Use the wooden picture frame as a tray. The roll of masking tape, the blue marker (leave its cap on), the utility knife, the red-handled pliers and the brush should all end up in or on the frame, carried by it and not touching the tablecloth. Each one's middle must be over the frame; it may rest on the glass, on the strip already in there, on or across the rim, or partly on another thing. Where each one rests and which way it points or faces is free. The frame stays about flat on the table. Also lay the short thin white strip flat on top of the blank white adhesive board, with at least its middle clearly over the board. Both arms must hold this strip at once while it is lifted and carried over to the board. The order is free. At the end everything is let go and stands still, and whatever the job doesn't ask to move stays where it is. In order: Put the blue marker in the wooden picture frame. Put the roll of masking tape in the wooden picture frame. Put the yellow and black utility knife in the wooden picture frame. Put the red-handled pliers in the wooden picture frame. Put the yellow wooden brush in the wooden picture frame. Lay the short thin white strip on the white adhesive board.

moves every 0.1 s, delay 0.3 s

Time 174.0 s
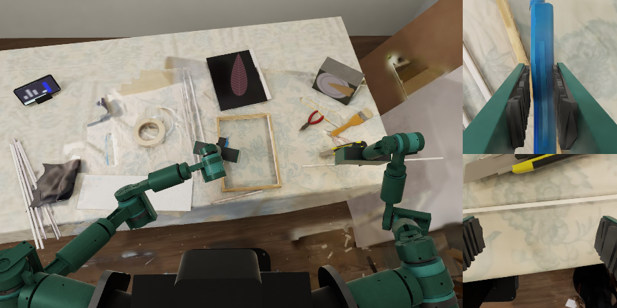C567 R608767359500598522600500496080e626744300 L496773370512592538597498474016e424721315

hold
hold
hold
hold
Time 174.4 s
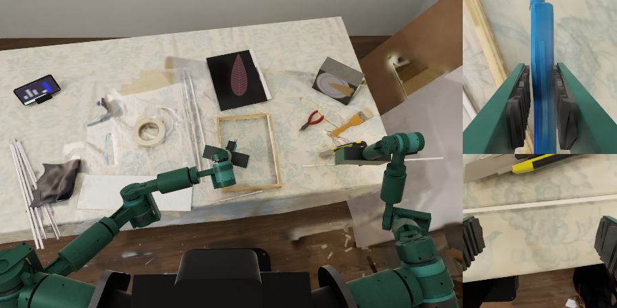C567 R608767359500598522600500496080e626744300 L500772369512591539596499473016e428718315

L500504500
L501507500
L500508500
L500507500
L500506500e496495507
L500505501e495493509
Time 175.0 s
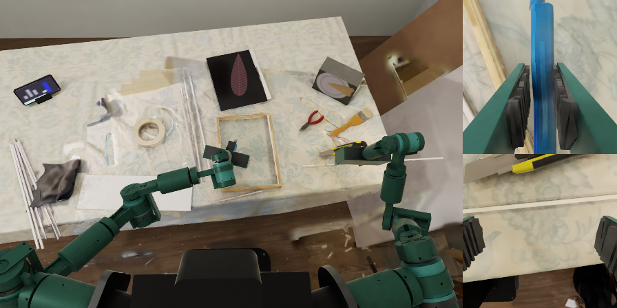C567 R608767359500598522600500496080e626744300 L500774369512591539596499473016e428718315

L499505501
L500504500
L501504500
L500504500
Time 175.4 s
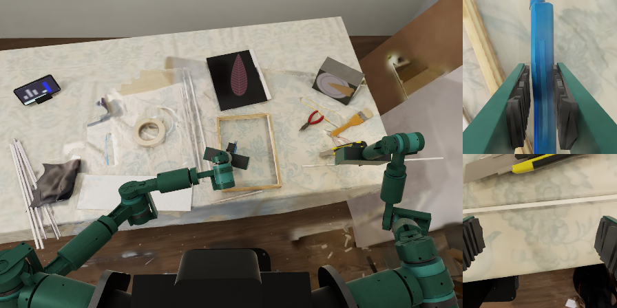C567 R608767359500598522600500496080e626744300 L500777369512591539596499473016e427718316

L500505500e496495506
L500505500e496494507
L499503501
L500504500
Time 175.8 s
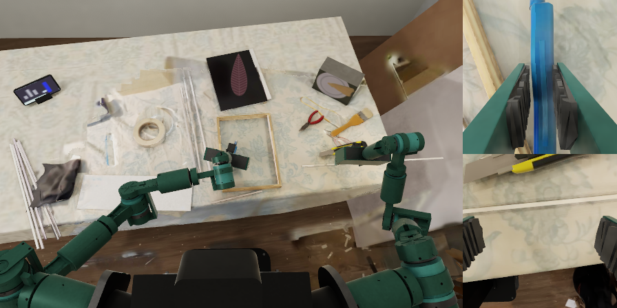C567 R608767359500598522600500496080e626744300 L501779368512592538596499473016e427718316

L500504500
L500504500
L500504500e498495505
L500503500e497494506
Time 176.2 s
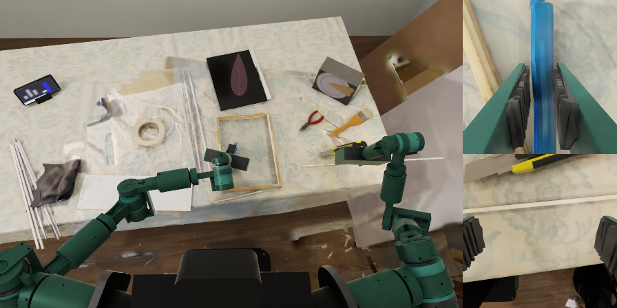C567 R608767359500598522600500496080e626744300 L500780369512591539596499473016e426716318

hold
hold
hold
hold
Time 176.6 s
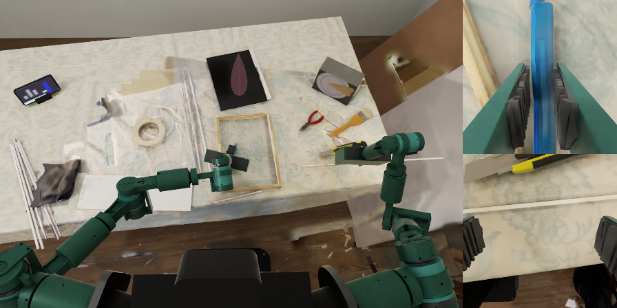C567 R608767359500598522600500496080e626744300 L501781369512591539596499473016e425716319

L500500500500500500514
L500500500500500500510
L500500500500500500505
hold
hold
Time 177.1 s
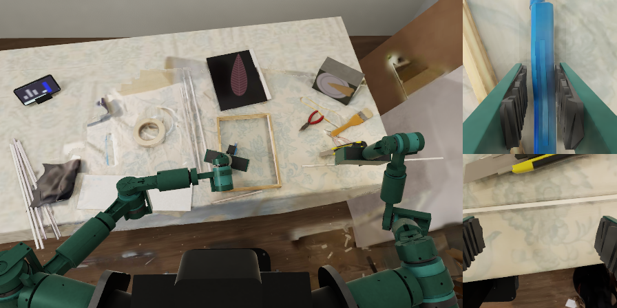C567 R608767359500598522600500496080e626744300 L501781369512591539596499473027e425716319

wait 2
L500494500
L500488500
L500486500
L500486500
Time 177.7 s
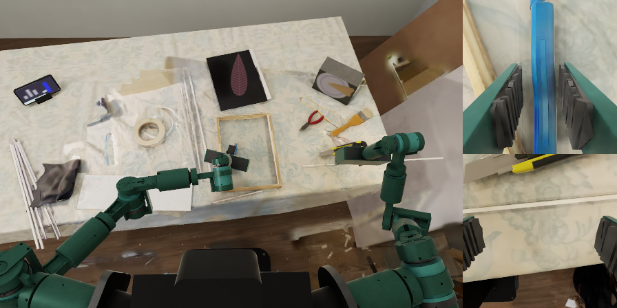C567 R608767359500598522600500496080e626744300 L500781368512591539596499473026e425715319

L500485500
L500490500e498489508
L500497501e498492506
hold
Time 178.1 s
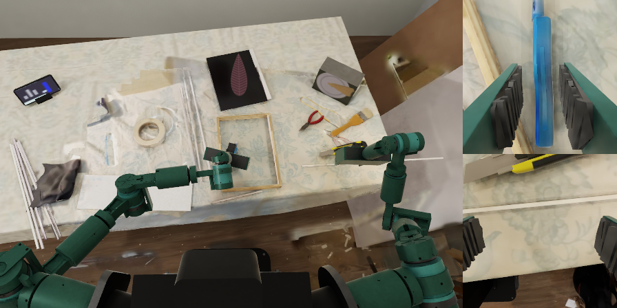C567 R608767359500598522600500496080e626744300 L500775368512591539596499473026e425713321

hold
hold
L497500502e498502500
L489501507499501500500e490506502
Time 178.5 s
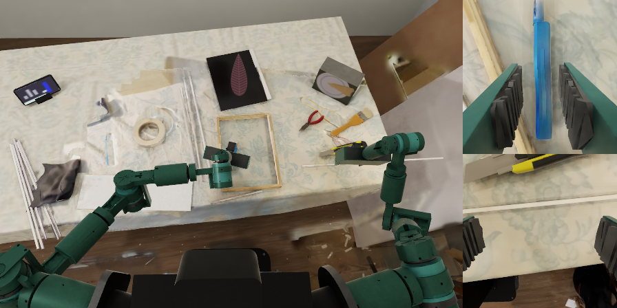C567 R608767359500598522600500496080e626744300 L500774368512591539596499473026e424711322

L478501515497502499500e480510504
L465502522496502498500e470515505
L452503529496501498500e462518505
L439503534497501498500e456520503
L427502538e451522500
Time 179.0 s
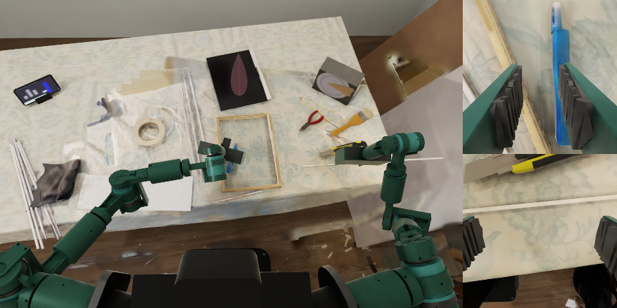C567 R608767359500598522600500496080e626744300 L492774374514592536595497470026e416715323

L415502540500500499500e448521496
L407501537e447520493
L401499533501498500500e448518490
L402498528503497501500e452515488
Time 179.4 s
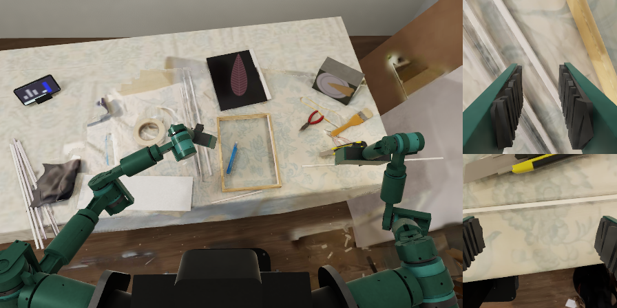C567 R608767359500598522600500496080e626744300 L463774390517593533594494468026e398723323

L407497521504498502500e457512487
L420497514503498502500e464509488
L438497508502498502500e474505491
L463497504e485503494
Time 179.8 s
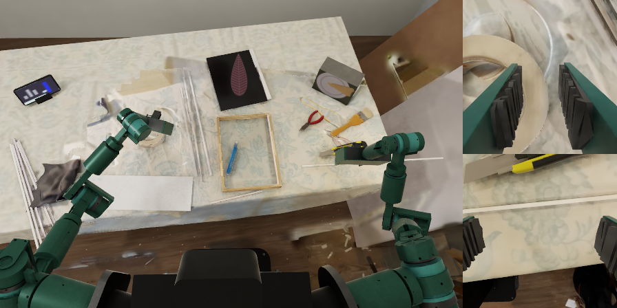C567 R608767359500598522600500496080e626744300 L423773402515591538595497469026e379729320

L486499501e495501498
L497500500
hold
hold
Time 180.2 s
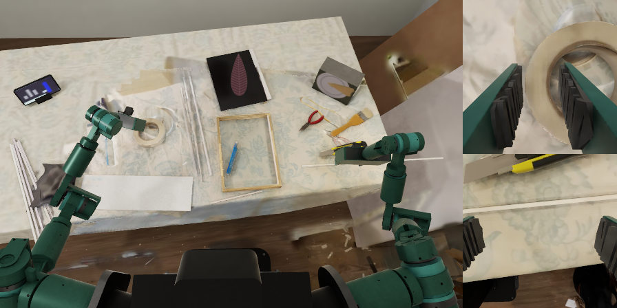C567 R608767359500598522600500496080e626744300 L405772405513591540596499471026e370731317

hold
L500505500500500501524
L499508501500500500524
L499507500500500500516
L500506500
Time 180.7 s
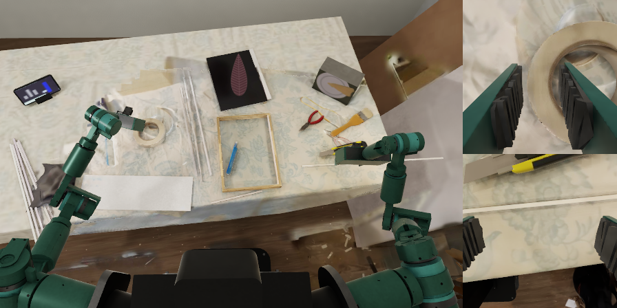C567 R608767359500598522600500496080e626744300 L405772405512591539596500471034e370731316

L500507500
L500507500
L500506500
L500506500
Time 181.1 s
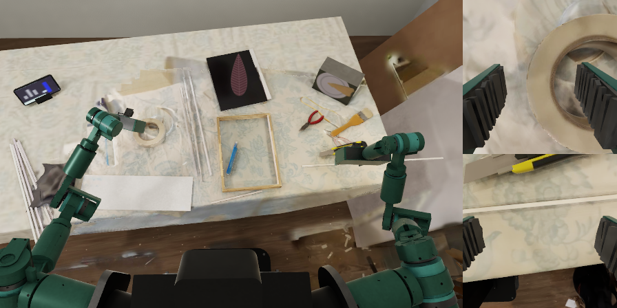C567 R608767359500598522600500496080e626744300 L405775405512591540596499471050e370732316

L500505500
L500505500
L500504500
L500504500
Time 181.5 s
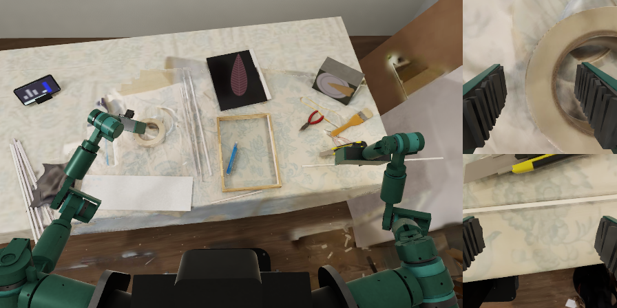C567 R608767359500598522600500496080e626744300 L405778405512591539596499471050e370733315

L500504500
L500505500
L500505500
L500504500
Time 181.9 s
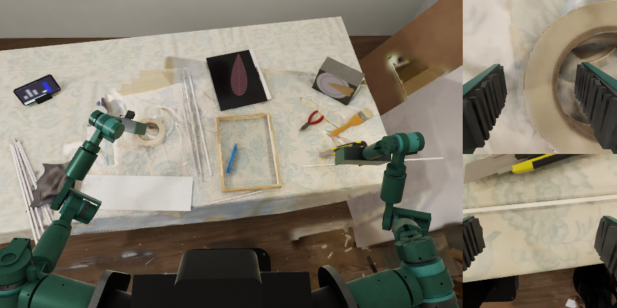C567 R608767359500598522600500496080e626744300 L405779405512591539596499471050e370733314

L500504500
L500504500
L500504500
L500502500
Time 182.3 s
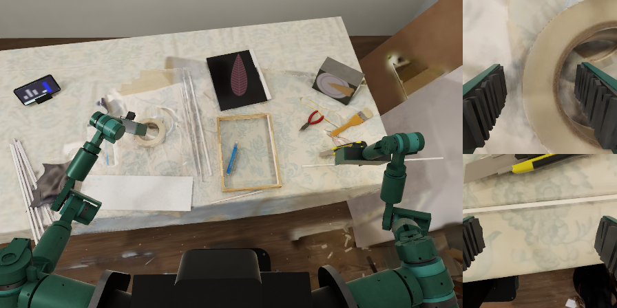C567 R608767359500598522600500496080e626744300 L405781405512591540596499471050e370734314

hold
hold
hold
L500500500500500500462
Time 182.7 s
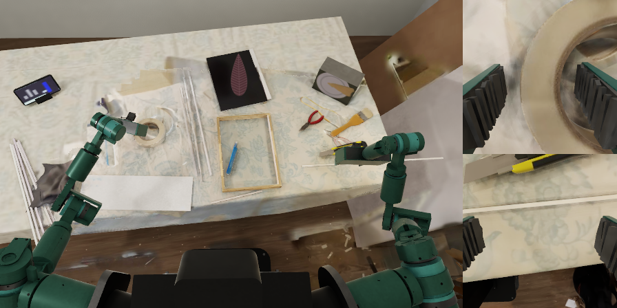C567 R608767359500598522600500496080e626744300 L405782405512591539596499471050e371734314

L500500500500500500462
L500500500500500500471
L500500500500500500480
L500500500500500500480
L500500500500500500480
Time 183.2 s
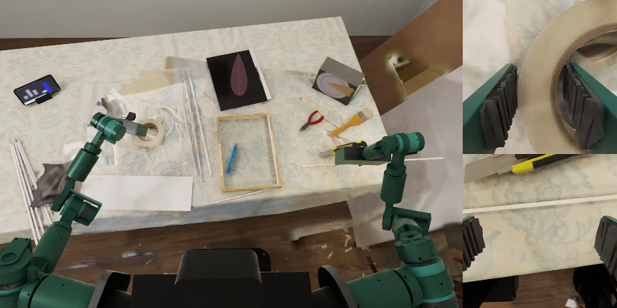C567 R608767359500598522600500496080e626744300 L405782405513591540596500471032e371734314

L500494500
L500488500
L500487499
L500486500
L500485500
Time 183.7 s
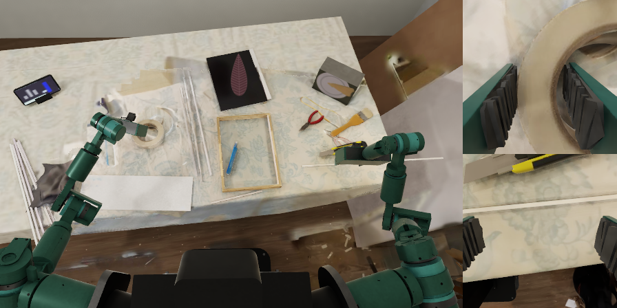C567 R608767359500598522600500496080e626744300 L405781404512591539596500471032e370734314

L500485500
L500485501
L500486501
L500491501
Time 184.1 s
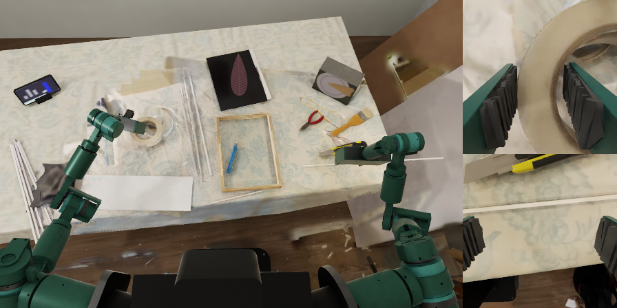C567 R608767359500598522600500496080e626744300 L405775404512591539596500471032e370732316

L500497500
hold
hold
hold
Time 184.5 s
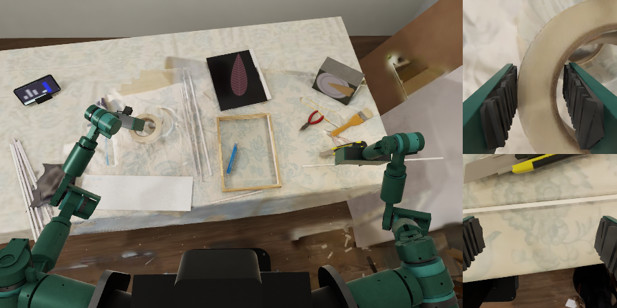C567 R608767359500598522600500496080e626744300 L405771404512591539596500471032e370731317

hold
L517502499499504499490e507499503
L563508496498514497490e526495510
L617511487496525496490e551488517
L655507473496534496490e572478521
L670498459497538497490e584468518
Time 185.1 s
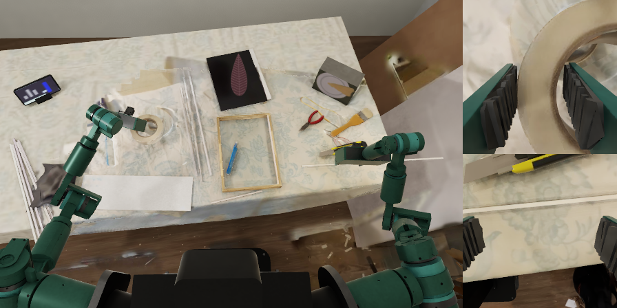C567 R608767359500598522600500496080e626744300 L416773404517592536593498463032e378728319

L600496472499522498490e552478509
L591490468501521499490e551476502
L611489455503527501490e569464498
L616479449506527500490e573460491
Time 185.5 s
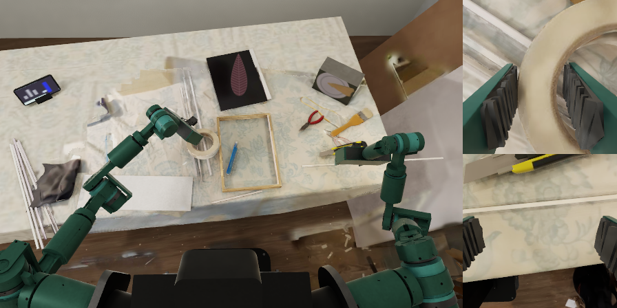C567 R608767359500598522600500496080e626744300 L474773391535591521567492426032e405719325

L580482463507520501490e554468488
L547488478505512500490e533479491
L517494492502504500490e513492496
L503498499
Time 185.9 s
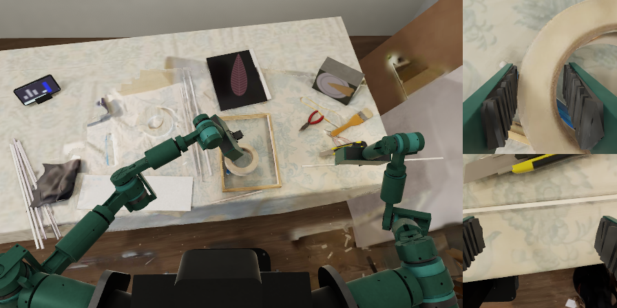C567 R608767359500598522600500496080e626744300 L514769373538591514538499407032e425708323

hold
hold
hold
hold
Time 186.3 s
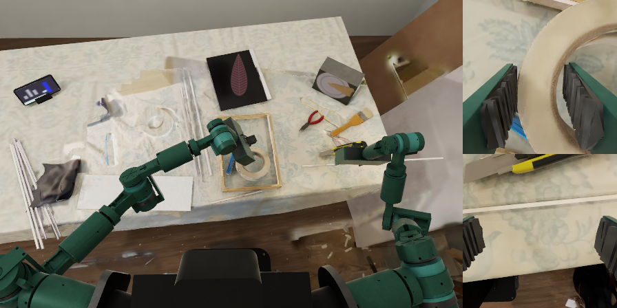C567 R608767359500598522600500496080e626744300 L518767372538591514535500406032e431704321

L500505500
L500510500
L500511500
L500510500
L501509500
L501509500e500496502
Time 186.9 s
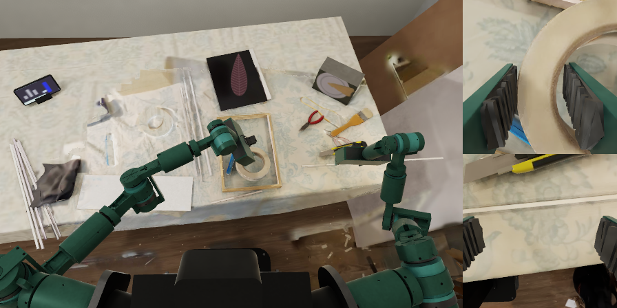C567 R608767359500598522600500496080e626744300 L518770372539591515535500406032e432705321

L500508500e499496503
L499506502
L500504501
L500504500
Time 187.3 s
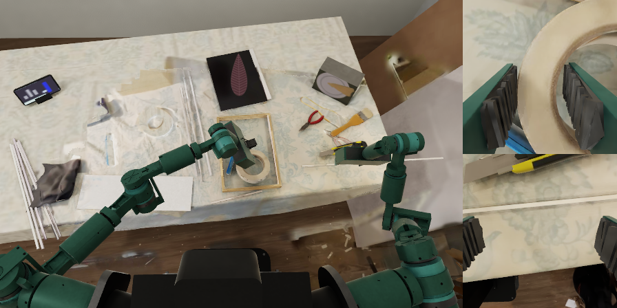C567 R608767359500598522600500496080e626744300 L518774371539591514534500406032e432705320

L500505500
L500505500
L501504499
L501504500e499495503
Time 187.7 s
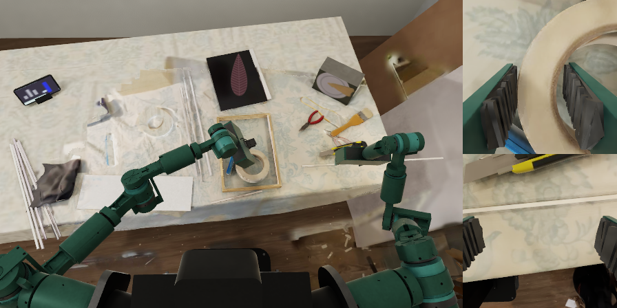C567 R608767359500598522600500496080e626744300 L518775372539591515535501406032e432705320

L500504500e499495504
L499504501
L500504500
L500504500
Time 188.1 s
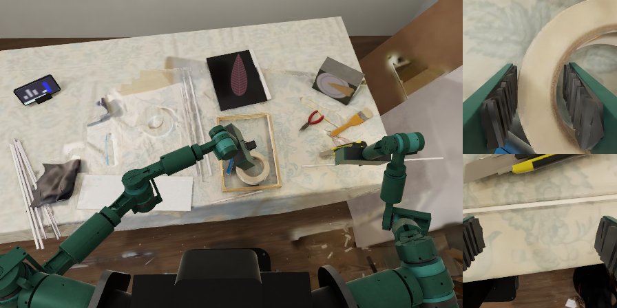C567 R608767359500598522600500496080e626744300 L518778372539591514534500406032e433705320

L500504500
L500505500
L500504500
L500502500e500495503
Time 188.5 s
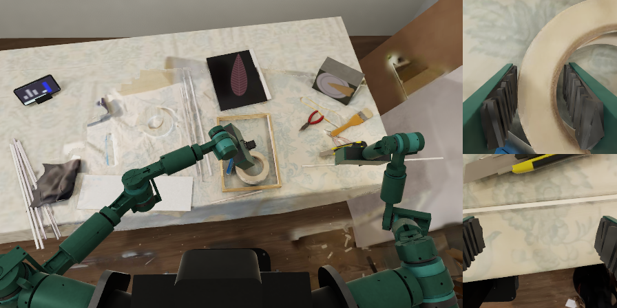C567 R608767359500598522600500496080e626744300 L518779372539591515534501406032e433705320

Le499495503
hold
hold
hold
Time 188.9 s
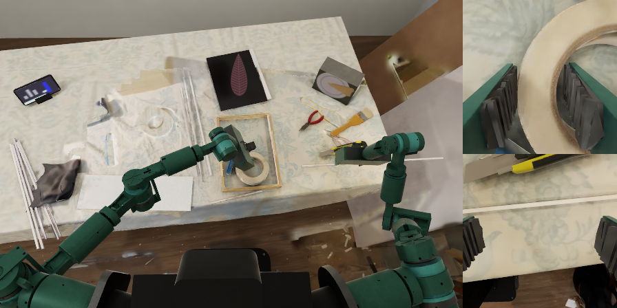C567 R608767359500598522600500496080e626744300 L518780372539591514534500406032e433705320

hold
hold
L500500500500500500516
L500500500500500500516
